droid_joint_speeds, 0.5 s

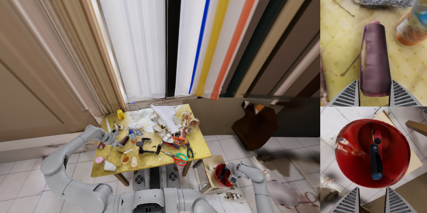R joints -157 -49 78 -113 -50 62 55, 220 -642 3, 29 -24 -93, 64 77 0, 45. L joints -45 69 139 -104 -99 61 -7, 489 308 32, 18 -21 -96, -50 -86 10, 52. Camera -77 -61 1121, 69 -3 -72, -6 -100 -3

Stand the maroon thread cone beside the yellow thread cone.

[0.00, 0.00, 0.00, 0.00, 0.00, 0.00, 0.00, 0.62, -0.20, 0.15, 0.21, -0.10, 0.09, 0.03, -0.03, 0.71]
